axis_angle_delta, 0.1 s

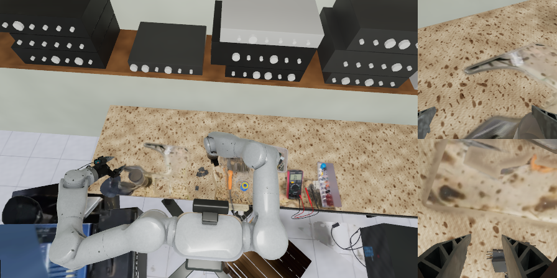R 450 3 73, 5 3 -100, -93 -37 -5, 27. L 350 495 177, 69 -41 -60, -50 -87 1, 83. Camera -89 15 1324, 48 1 -88, 6 -100 2

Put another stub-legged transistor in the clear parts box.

right position: -3.4 5.3 -0.5; rotation: -0.19 0.22 0.96 11.5; gripper: 2.8
